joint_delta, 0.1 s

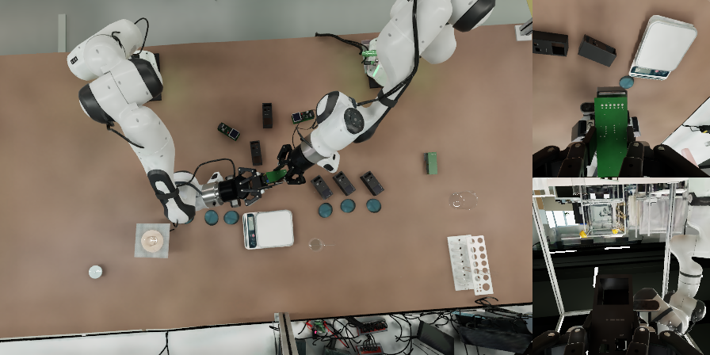R joints 32 37 -8 -116 116 80 30, 459 -23 266, -14 95 28, -99 -15 1, 41. L joints -58 3 7 -126 -31 163 -128, 446 18 317, 28 -55 -79, 95 29 13, 34. Camera 584 -39 1525, -11 1 -99, 7 100 0

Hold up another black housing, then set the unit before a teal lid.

R500500500500500500500460 L504506500514495476515466
